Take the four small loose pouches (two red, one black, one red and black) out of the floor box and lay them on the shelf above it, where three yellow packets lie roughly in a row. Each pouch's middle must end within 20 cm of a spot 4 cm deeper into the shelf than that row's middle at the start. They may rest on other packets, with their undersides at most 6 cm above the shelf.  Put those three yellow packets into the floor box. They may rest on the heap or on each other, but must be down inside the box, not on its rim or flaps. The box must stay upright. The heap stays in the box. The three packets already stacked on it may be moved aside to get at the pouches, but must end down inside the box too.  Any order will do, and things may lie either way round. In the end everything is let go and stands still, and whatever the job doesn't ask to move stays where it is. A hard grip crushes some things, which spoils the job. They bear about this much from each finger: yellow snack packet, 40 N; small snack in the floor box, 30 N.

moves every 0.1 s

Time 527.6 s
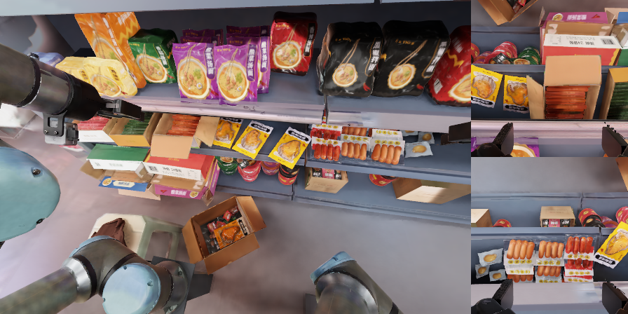C558 R605585302507589545402499519088 L422582333508586550401499517087

R493505500499498500500
R486509500498496499500
R470520501497490498500
R460527502496487497500
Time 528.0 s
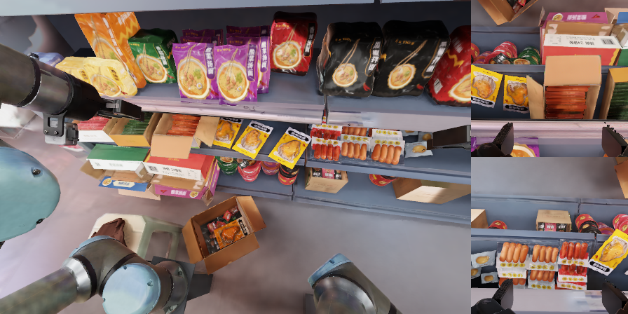C558 R598590302505590543401500512088 L422582333508586550401499517087

R447537502494483497500
R442540502493482496500
R438543502493480496500
R438543502493480496500
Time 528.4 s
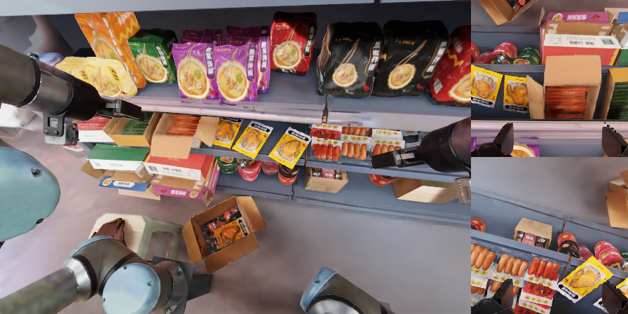C558 R577604302500593536401505489088 L422582333508586550401499517087

R438543502492480497500
R438543502492480497500
R438543502493480496500
R438543502493480496500
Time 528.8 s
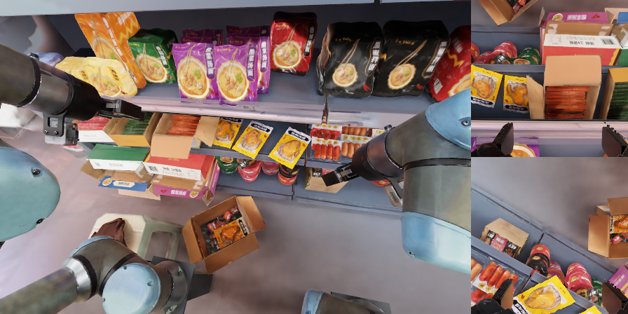C558 R555620303497596527407507464088 L422582333508586550401499517087

R438543502493481496500
R438544502492481497500
R438544502493481496500
R438544502493480496500
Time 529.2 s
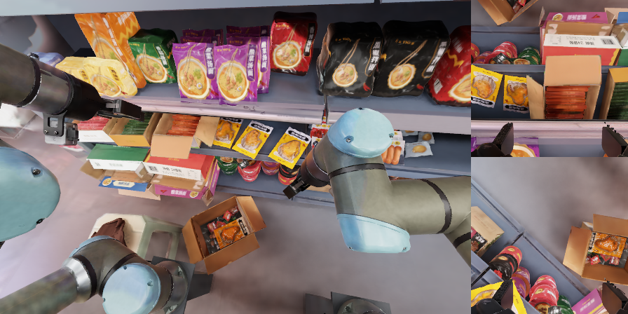C558 R532635304496599517419506442088 L422582333508586550401499517087

R438543502493480496500
R438542503493480497500
R438542503493480497500
R438543503493480497500
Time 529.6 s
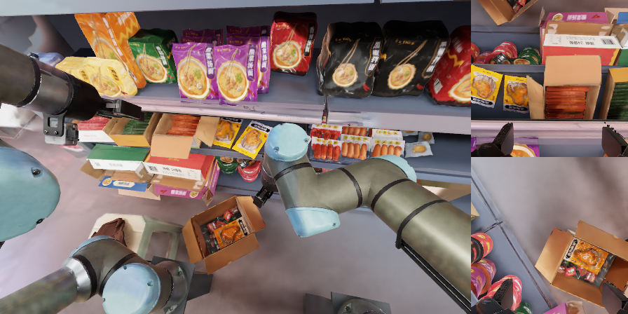C558 R510651304497600507436503423088 L422582333508586550401499517087

R441546500494479497472
R442548499495479497472
R447553494496477498473
R449555492497477499490
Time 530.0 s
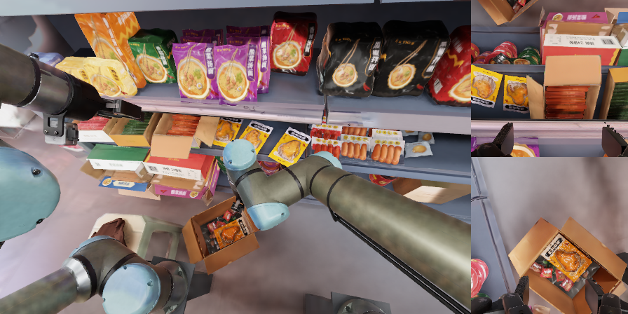C558 R490669303500600500460500409059 L422582333508586550401499517087

R454558488498476501500
R455558488499476502500
R456560487499476502500
R456560486498476501500
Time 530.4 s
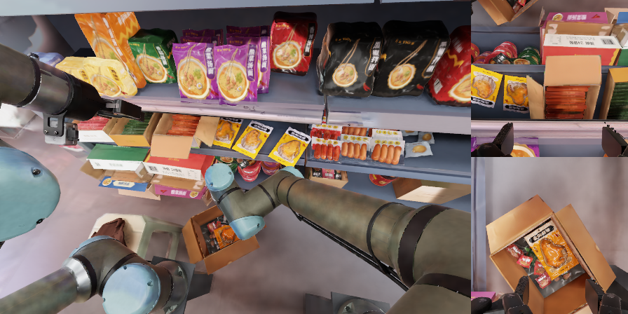C558 R474690298498600498488497401060 L422582333508586550401499517087

R455560487498476501500
R455560487498476501500
R455560487499476502500
R455560487499476502500
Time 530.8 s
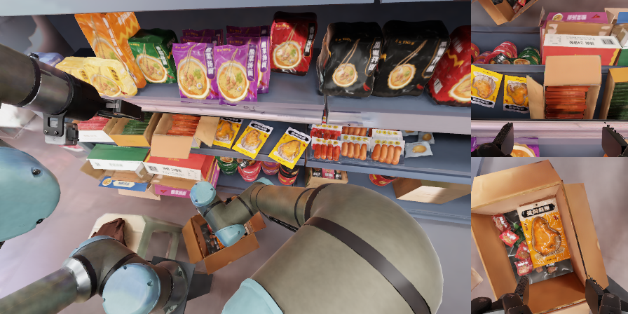C558 R458712293498600495519495402060 L422582333508586550401499517087

R459555488499477502500
R463551489499480501500
R473536491499485501500
R481526494500490500500
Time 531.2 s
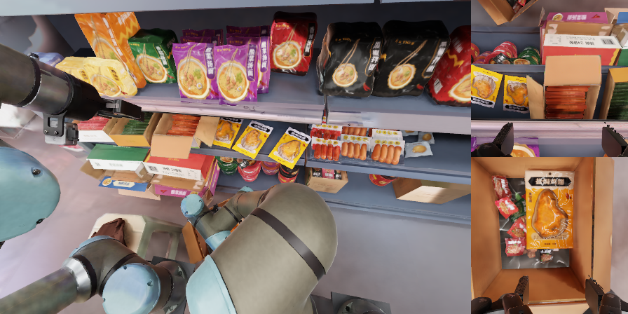C558 R446728289498600493541494409060 L422582333508586550401499517087

R491511498500495500500
R496506500
R499500501
hold
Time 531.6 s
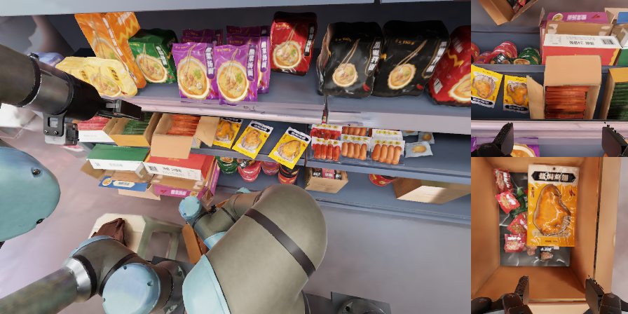C558 R444730289498600493544494410060 L422582333508586550401499517087

hold
R498508502
R496516503500502500500
R492535504
R490548505500504500500
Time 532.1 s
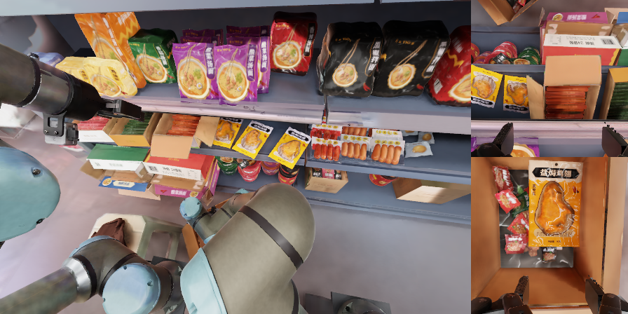C558 R442738290498600493542494409060 L422582333508586550401499517087

R489564501
R491570498
R492575493
R493575491
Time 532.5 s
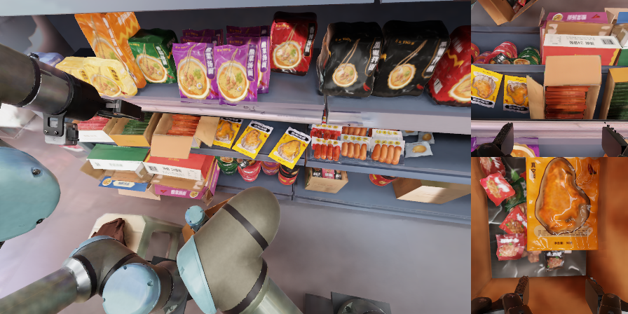C558 R439763289498600493540494409060 L422582333508586550401499517087

R494569490
R494563492
R496546494
R497533496
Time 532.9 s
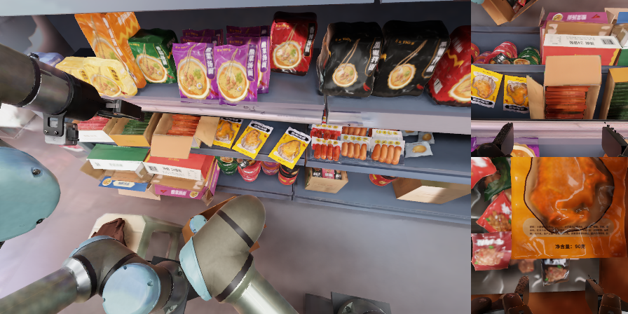C558 R438784287498600493540494409060 L422582333508586550401499517087

R499514498
R499506499
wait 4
R500506500
R500512499
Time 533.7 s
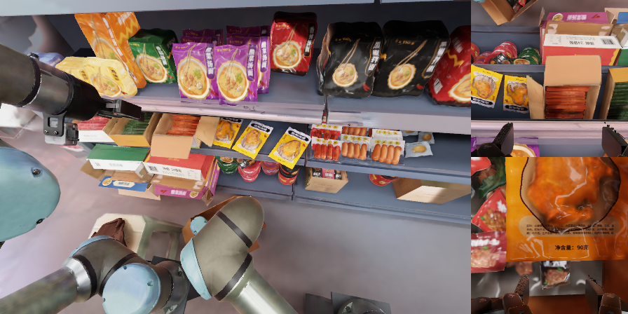C558 R437787286498600493540494409060 L422582333508586550401499517087

R500523499
R500528498
R500528498
R500524498
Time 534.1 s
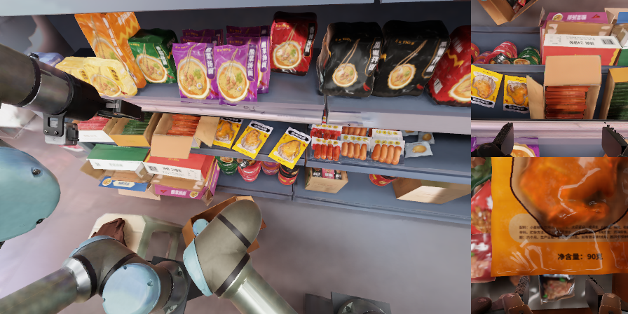C558 R437796286498600493540494409060 L422582333508586550401499517087

R500518499
R500515499
R500508499
R500504500
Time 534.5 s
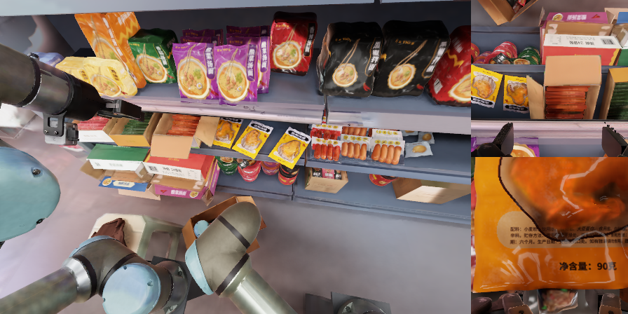C558 R437801285498600493540494409060 L422582333508586550401499517087

hold
hold
R501502500500501500478
R501503500500501500478
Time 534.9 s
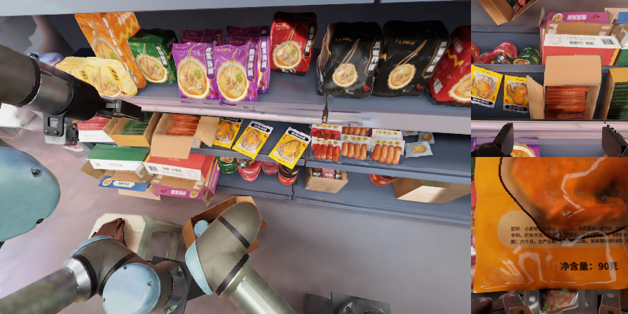C558 R437801285498600493540494408051 L422582333508586550401499517087

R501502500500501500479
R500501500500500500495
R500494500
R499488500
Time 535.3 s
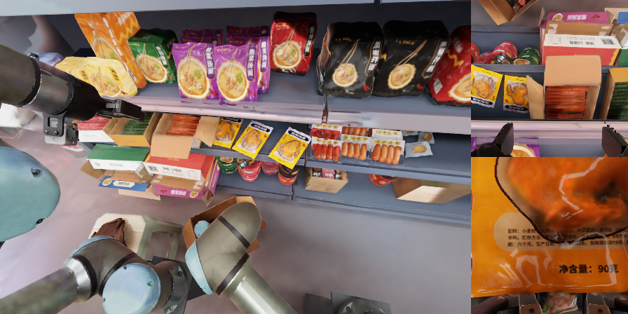C558 R438801285498600493539494408038 L422582333508586550401499517087

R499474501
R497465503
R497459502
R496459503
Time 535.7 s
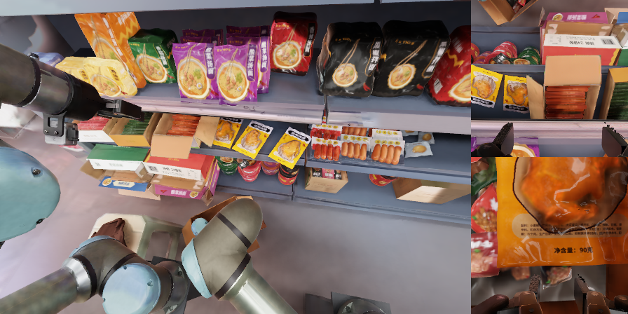C558 R437790286498600493539494408038 L422582333508586550401499517087

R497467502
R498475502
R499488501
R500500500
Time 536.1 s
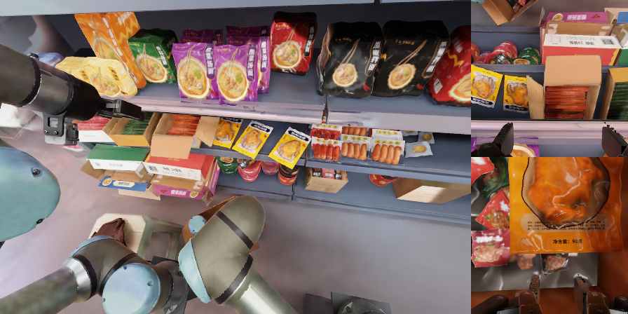C558 R437782286498600493539494408038 L422582333508586550401499517087

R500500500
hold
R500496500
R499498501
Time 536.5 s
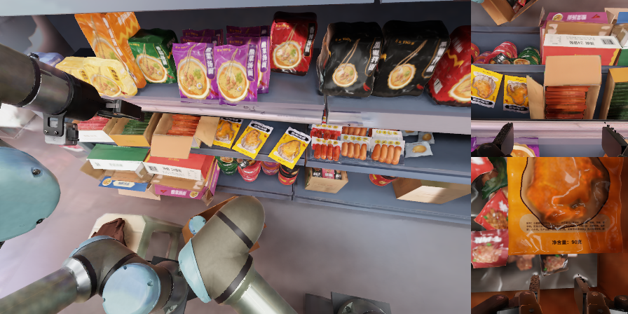C558 R437782286498600493539494408038 L422582333508586550401499517087

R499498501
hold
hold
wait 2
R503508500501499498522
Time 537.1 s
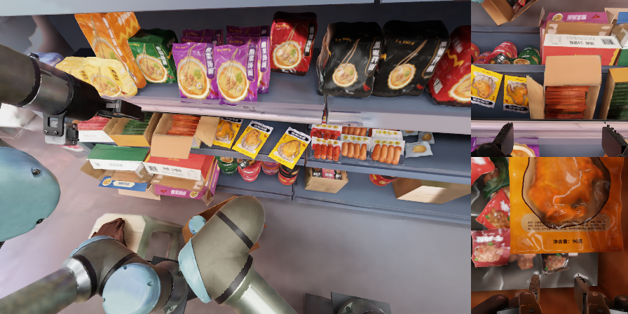C558 R437782286498600493539494408038 L422582333508586550401499517087

R505516501502498496522
R507528501502497495521
R508535500502498495508
R507536499501499497500
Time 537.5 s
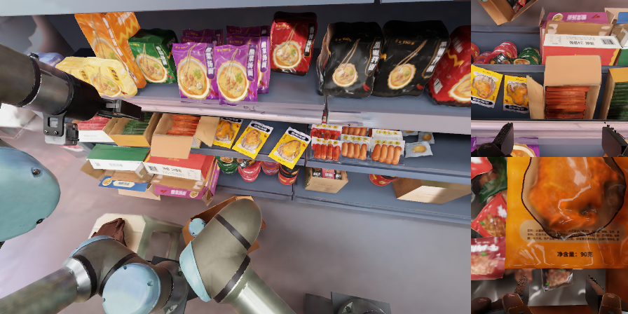C558 R439791287503600496542495409060 L422582333508586550401499517087

R505533498
R502525498
R502521499
R501512499
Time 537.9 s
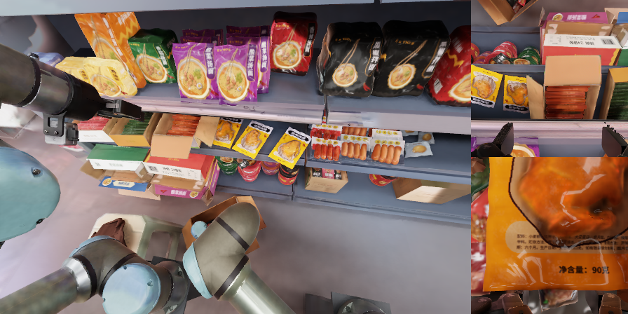C558 R440799286504600496542495409060 L422582333508586550401499517087

R501507499
R501502499
R501502499
R501503499500500500478
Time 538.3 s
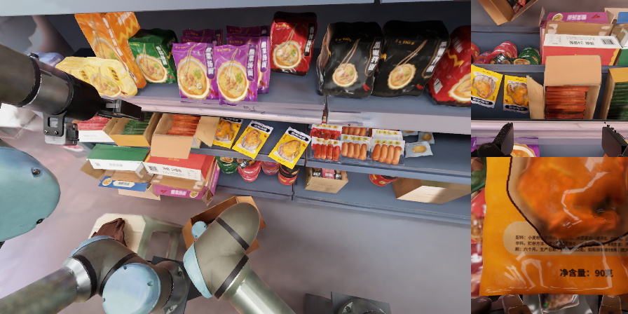C558 R440800286504600496542495409059 L422582333508586550401499517087

R501504499500500500478
R501503500500500500478
R500501500500500500495
R497500499499500503500
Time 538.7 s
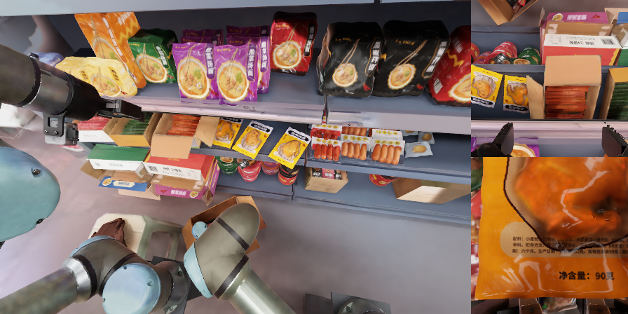C558 R440801286504600496542495409037 L422582333508586550401499517087

R494499497497501505500
R492499496496502508500
R492499495496502508500
R492495496497502508500
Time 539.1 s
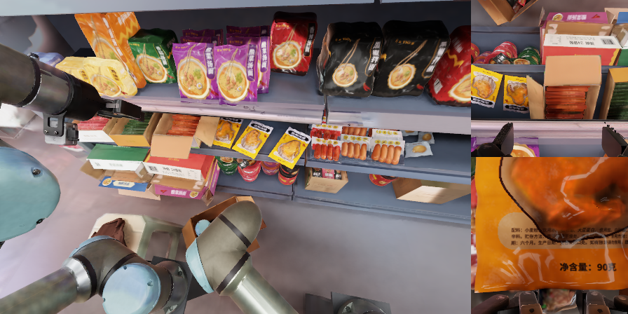C558 R437800285494599492540495409037 L422582333508586550401499517087

R493492496497502506500
R496480498498501504500
R496468502
R498459503
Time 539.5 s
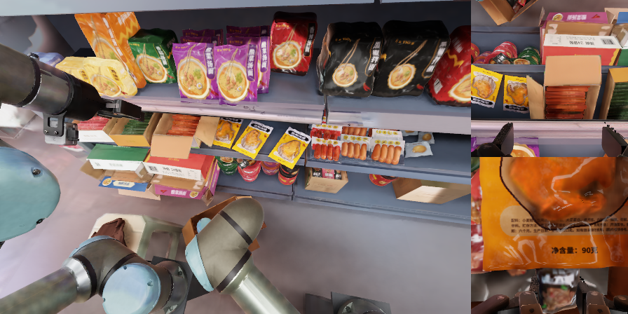C558 R435793284490599489540494408037 L422582333508586550401499517087

R498458503
R499465502
R499473502
R500486501
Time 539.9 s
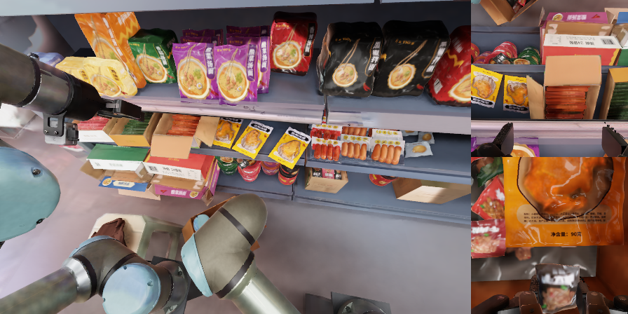C558 R435782285490599489540494408037 L422582333508586550401499517087

R500493501
hold
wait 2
R500491502
R502483503
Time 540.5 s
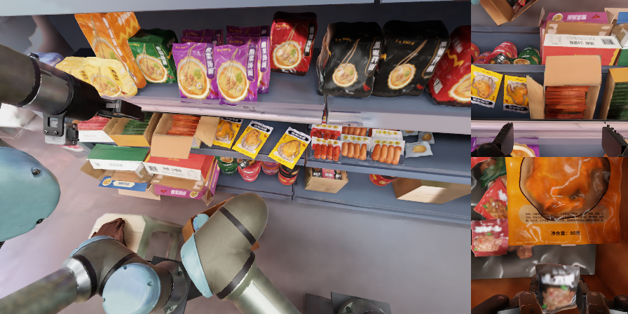C558 R435779285490599490540494408037 L422582333508586550401499517087

R505463506
R507449508
R509433511500501500500
R511429513500502500500
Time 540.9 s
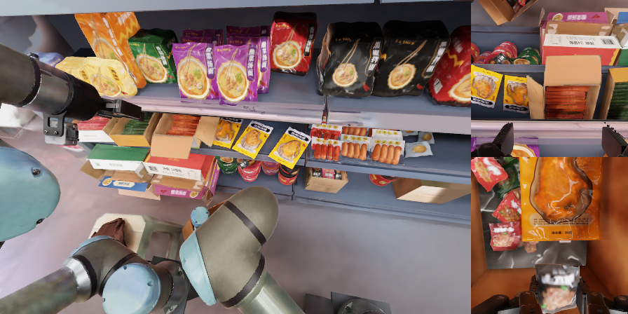C558 R438761288490599490539494408037 L422582333508586550401499517087

R518428519501510502500
R524431524503517505500
R533437531505528508500
R537442535506533510500
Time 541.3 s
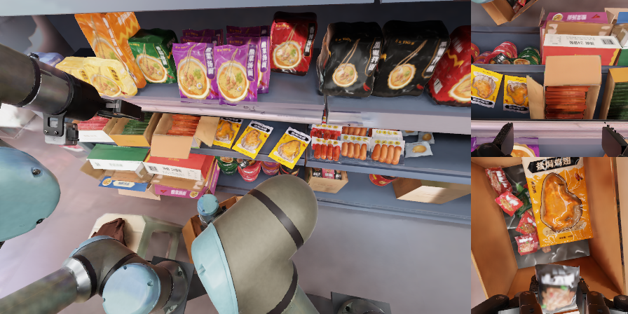C558 R447736297481598497517500401037 L422582333508586550401499517087

R541446538506539511500
R542448539507539511500
R542448539507540511500
R543448540507540511500
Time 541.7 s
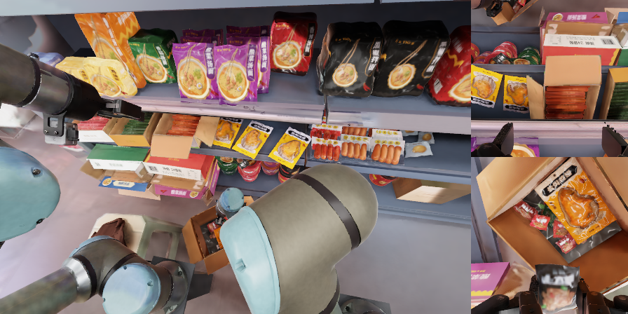C558 R462717311471594517467507406037 L422582333508586550401499517087

R543448540506540511500
R544448540506540511500
R544448540507540511500
R544448539507540511500
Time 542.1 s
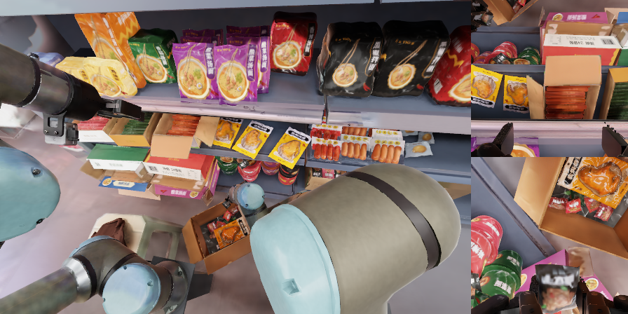C558 R478698326473588539425506434037 L422582333508586550401499517087

R541449543508537511500
R539449547509534511500
R532453554513527509500
R526455559515521507500
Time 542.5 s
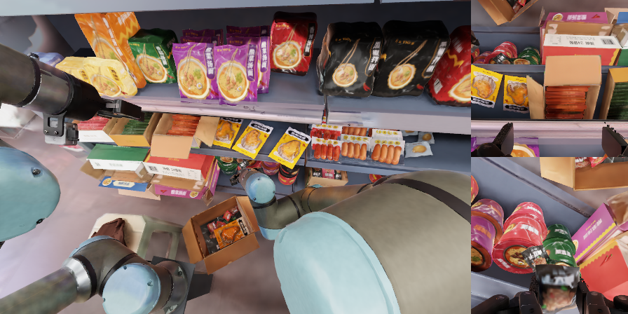C558 R491680343482578559405501469037 L422582333508586550401499517087

R519459565517514505500
R516462567517511505500
R512470571517509504500
R509476573515508504500
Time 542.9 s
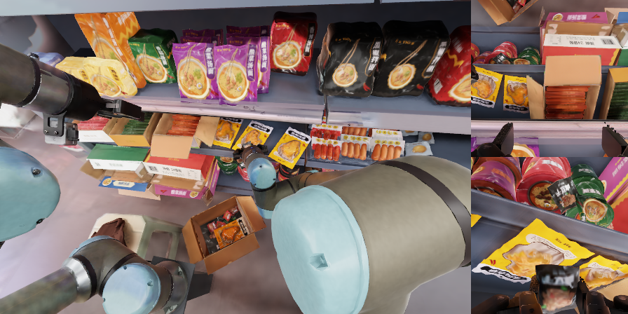C558 R496667368487563577401501483037 L422582333508586550401499517087

R504491575511506502500
R500501576508505501500
R497512577505503501500
R496515576504503501500
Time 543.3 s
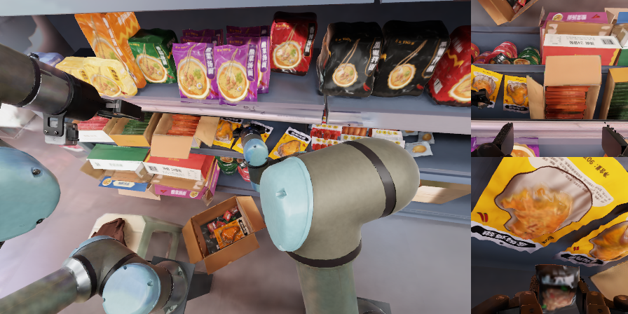C558 R496667396491554584401500489037 L422582333508586550401499517087

R495517573503502501500
R494518571503502500500
R496517558501502500500
R497517545
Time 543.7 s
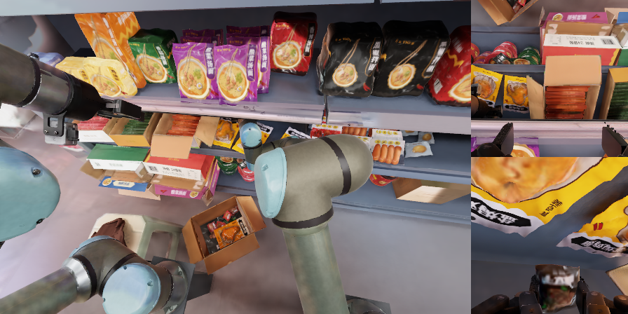C558 R494672419492551585400500491037 L422582333508586550401499517087

R498517532497501500500
R498517529497500500500
R498520525495500499500
R498522523495500499500
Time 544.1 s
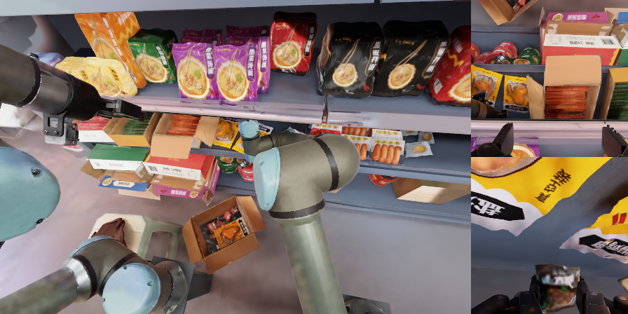C558 R493677430493555583400500491037 L422582333508586550401499517087

R499520519495500499500
R499517515495500500500
R500511508497500500500
R500507504
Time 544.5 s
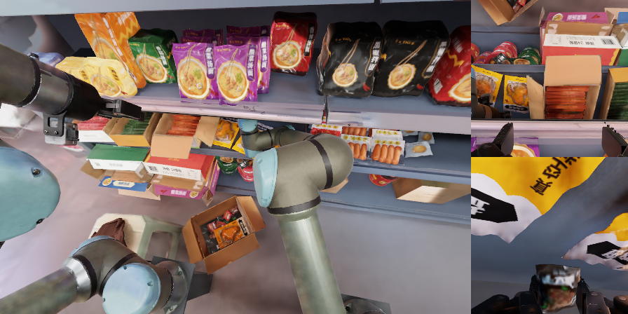C558 R493682434493559581400500491037 L422582333508586550401499517087

R500503500
R500503500
R500503500500500500515
R500504501500500500515
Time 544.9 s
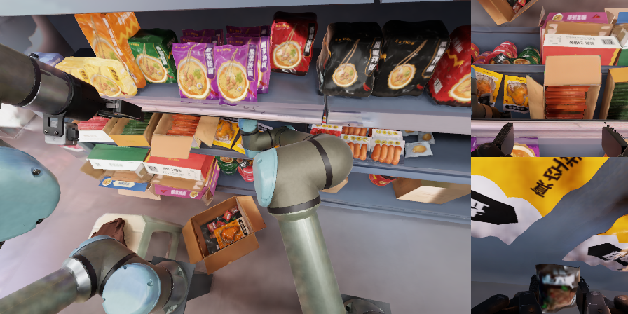C558 R493683435493559581400500491044 L422582333508586550401499517087

R500503501500500500515
hold
hold
hold
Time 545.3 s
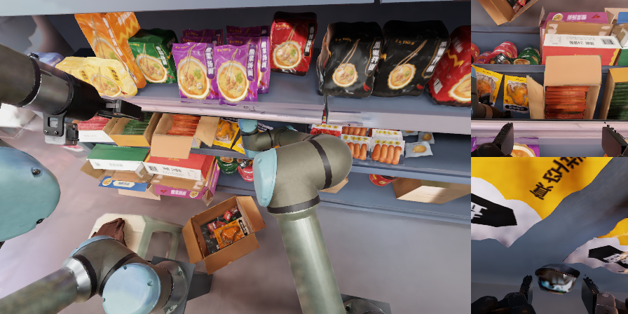C558 R493683435493559581400500491052 L422582333508586550401499517087

R501495494501500500500
R501490488503500500500
R502480476505500500500
R502472469507500501500
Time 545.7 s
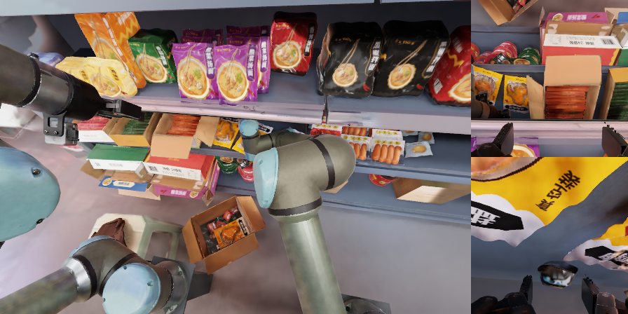C558 R493679429493556583400500491052 L422582333508586550401499517087

R503472459506500501500
R503476456504500501500
R503480443500499500500
R504480434499498500500
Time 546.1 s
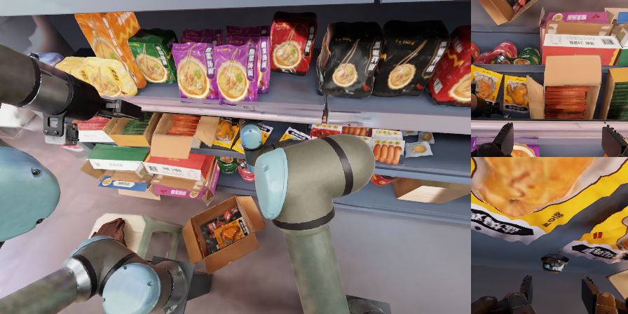C558 R495672412492553585400500491052 L422582333508586550401499517087

R505481426497497500500
R505482426497498500500
R504486425496497499500
R502489424495497499500
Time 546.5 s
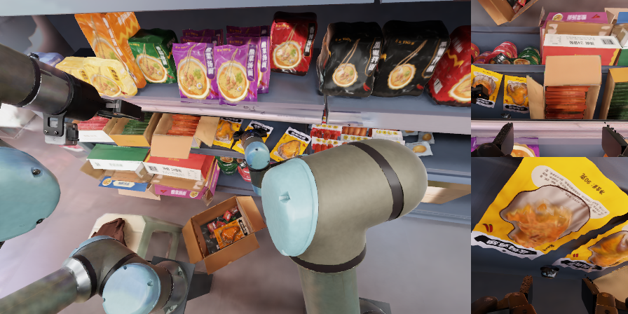C558 R497667385490557582401500488052 L422582333508586550401499517087

R498501425492495498500
R494509426489494498500
R490524429485492497500
R487530432483491497500
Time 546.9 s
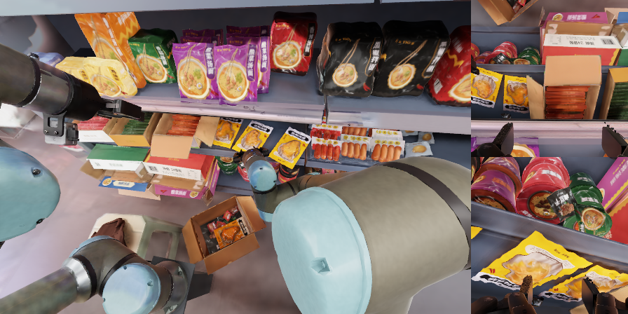C558 R495672359486569571402501480052 L422582333508586550401499517087

R482538435482491496500
R479540438482491496500
R472546446483492496518
R466549453484493496518
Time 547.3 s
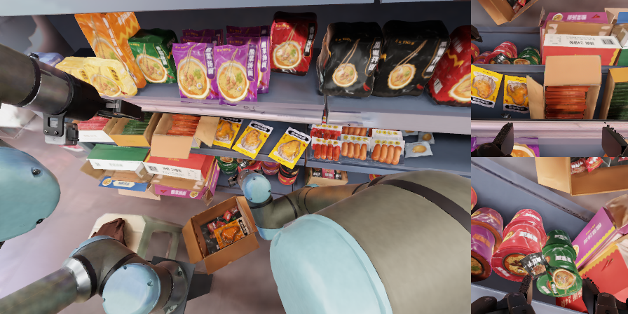C558 R487687337483584552405500469060 L422582333508586550401499517087

R459554464485495496517
R456555469485495495500
R454556473486496496500
R454556473486496496500
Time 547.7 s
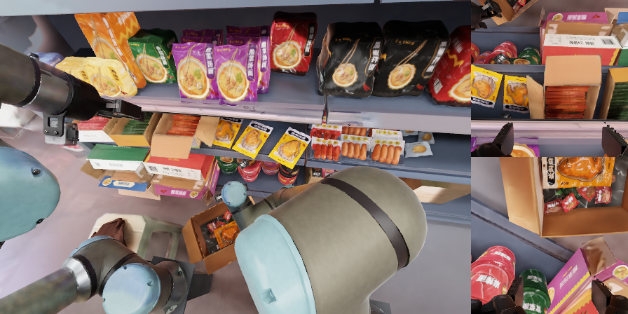C558 R472707326485593535407499463070 L422582333508586550401499517087

R454556473486496496500
R454556473486495496500
R454556472486495496500
R455556473486496496500
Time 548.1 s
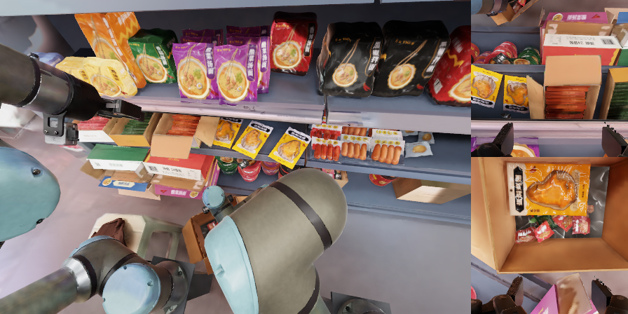C558 R455727316489598518409497459070 L422582333508586550401499517087

R457559475487496496500
R460561477488496496500
R468567483491497497500
R474570489494498498500
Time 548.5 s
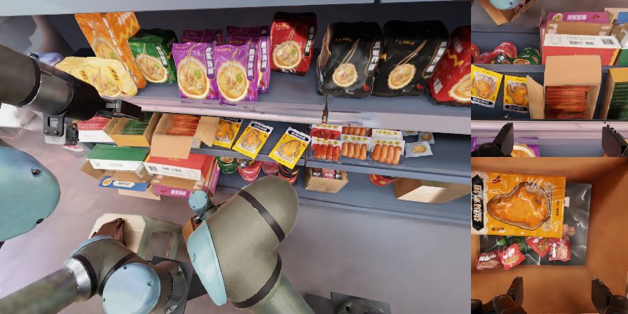C558 R442750309493600504411495455070 L422582333508586550401499517087

R483575495
R486575499
R490570501
R491564501
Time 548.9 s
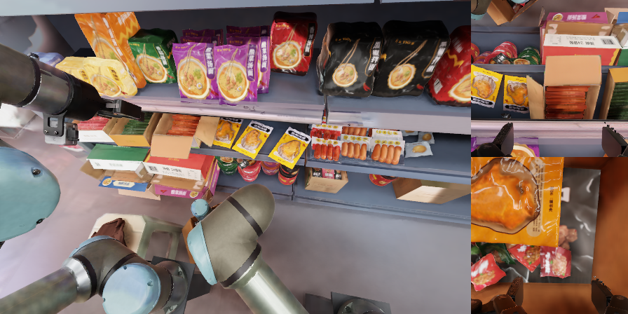C558 R437776309493600502411495455070 L422582333508586550401499517087

R494547500
R495533500
R498514500
R499506499
